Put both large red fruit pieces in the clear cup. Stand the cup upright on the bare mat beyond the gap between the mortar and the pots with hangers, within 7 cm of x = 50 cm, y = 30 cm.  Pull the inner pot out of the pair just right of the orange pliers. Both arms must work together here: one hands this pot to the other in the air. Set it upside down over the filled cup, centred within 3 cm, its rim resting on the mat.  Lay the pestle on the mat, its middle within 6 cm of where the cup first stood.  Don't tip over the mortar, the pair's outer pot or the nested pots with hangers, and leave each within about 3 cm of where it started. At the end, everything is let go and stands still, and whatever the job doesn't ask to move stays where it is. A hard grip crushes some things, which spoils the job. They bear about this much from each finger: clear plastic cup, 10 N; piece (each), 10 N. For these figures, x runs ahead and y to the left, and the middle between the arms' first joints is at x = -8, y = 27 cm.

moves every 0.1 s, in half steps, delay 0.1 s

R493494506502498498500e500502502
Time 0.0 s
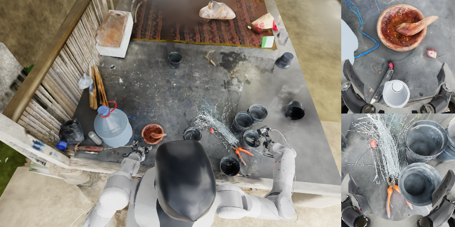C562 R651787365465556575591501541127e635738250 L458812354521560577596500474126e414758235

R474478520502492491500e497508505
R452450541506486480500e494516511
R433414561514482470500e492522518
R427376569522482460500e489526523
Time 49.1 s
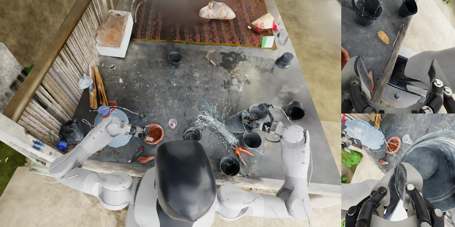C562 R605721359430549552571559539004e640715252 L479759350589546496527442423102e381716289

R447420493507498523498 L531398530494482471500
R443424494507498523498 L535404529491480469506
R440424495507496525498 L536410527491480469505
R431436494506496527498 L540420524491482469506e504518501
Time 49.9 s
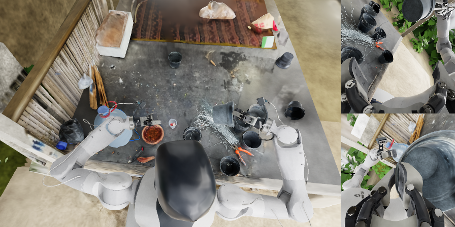C562 R580694357416514553543577547004e640714251 L494724361598505519516423438115e382718289

R444494498504496518498 L532474507494490481500
R433494500503498522498 L539470512493486475500
R440502498501496516498 L534480505491490479500
R438504499503496516498 L542482505491490479506
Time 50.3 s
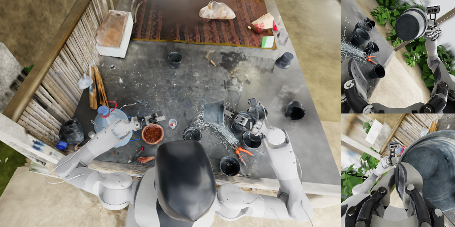C562 R569692357414501552531581550004e640715251 L500718364596491528509419443116e384724292

R437506503504498518498 L552480511491486479506
R436510497501496516498 L555480507493490479505
R465506497500496510498 L531490502496496489500
R471506500502498508498 L523494503496496491500
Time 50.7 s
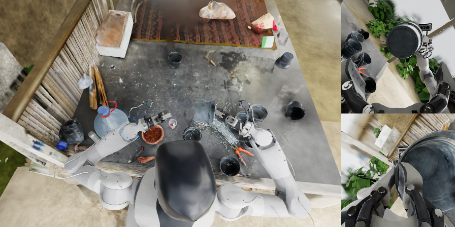C562 R558692358414491551522583552004e640716254 L509714366591480536502415447122e389732296

R472502502502500508498 L524490507498494490500
R467506499501498506498 L528490504498494490500
R473504500501498506498 L523490503496496493500
R480502500 L519492502496498493500e520526506
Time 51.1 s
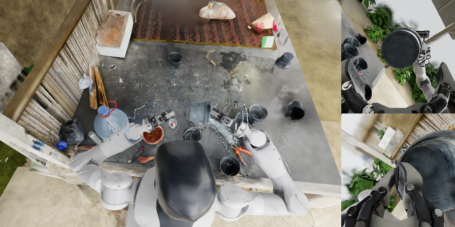C562 R553693358415486550517583553004e639718256 L513712367588475540499414449123e393736298

R484502499501498504498 L515494503499498494500e519524504
R484500501 L511496506499496494500
R484502501501500504498 L510498508497496495500
R484502501501500506498 L511498506497496495500
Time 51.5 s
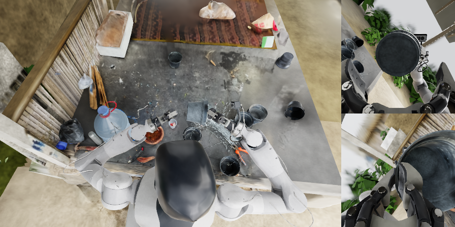C562 R550693358415484550515583553004e639719258 L517710367587472541496414449123e396740300

R487502499 L509500504
R492502500 L504502501
Re499512504
hold
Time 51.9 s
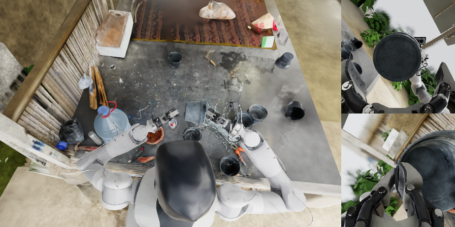C562 R548694358415482550513584553004e639720259 L518709368586471543495413450123e398742300

hold
hold
hold
hold
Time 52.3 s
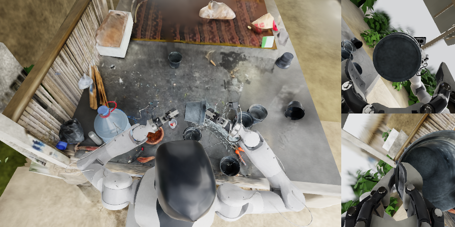C562 R548694358415482549513584553004e639721259 L518709368585471543496413450123e398742301

L522506497499500496500
L540508494499498494500
L545510488499500494500
L525504493
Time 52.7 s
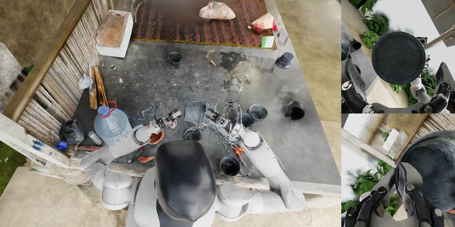C562 R548694358415482549513583554004e639722259 L523710367584469544494413450123e402745302

L520502498
L520500500
L522500497
L518500500
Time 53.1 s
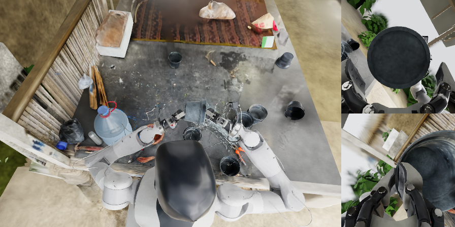C562 R548694358415482549513583553004e639722259 L527711366584468544493414450123e405747304

L516498501
L514498499
L514500499
L514500499
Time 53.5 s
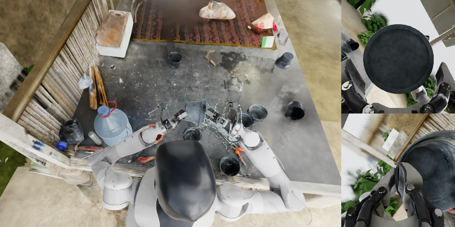C562 R548694358415482549513583553004e639722259 L530711366584468544493414450123e408748305

L508500500
L504500501500500500467
L500500502500500500467e505508497
L500500500500500500477
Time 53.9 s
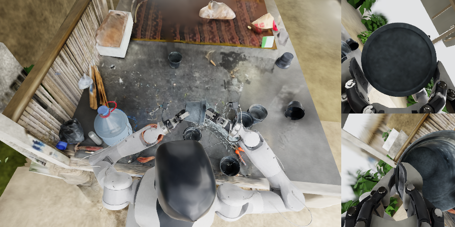C562 R548694358415482549513583554004e639722259 L532711366584468544493414450110e409749306

L500500500500500498483
L500500500500500500483
L500500500500500500483
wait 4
R500500498500500500533
R500500498500500500533
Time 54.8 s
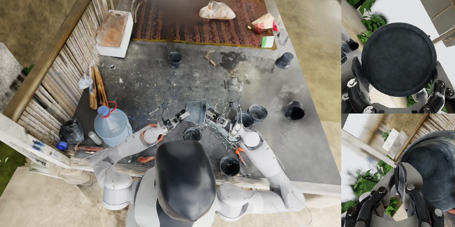C562 R548694358415482549513583554007e639722259 L532711366584468544493414450107e410750305

R500500500500500500525
R502500502500500500507
hold
hold
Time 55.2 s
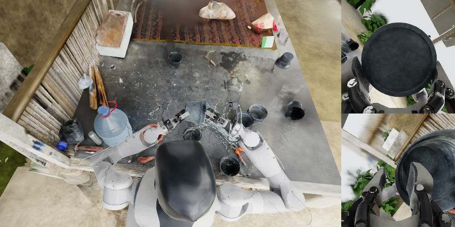C562 R548694358415482549513583554035e639721259 L532711366584468544493414450107e409749305

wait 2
R526494497 L470496502
R550490495 L440494505
R567490498 L422494510
R545494501 L450496507
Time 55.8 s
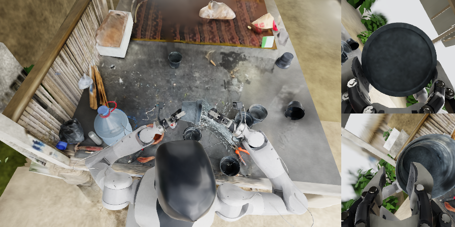C562 R554692357415481548512584554035e639719256 L525710367584468543492413451107e405747302

R519500502 L452504512500500502490
L442510516501502504490
L430516527501498506490
L444532536503498516490e473480481
